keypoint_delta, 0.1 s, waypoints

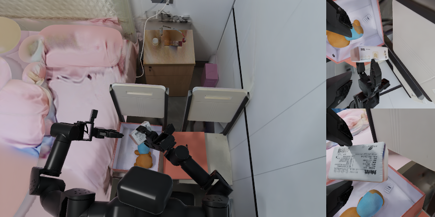R -133 1214 371, -65 65 39, 40 73 -56, 79. L -227 1168 362, 87 48 8, 47 -78 -41, 82. Camera 1442, 1 91 41, 100 -1 0

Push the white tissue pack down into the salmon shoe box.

R499500499518530480486471525 L521515498501499499502499499
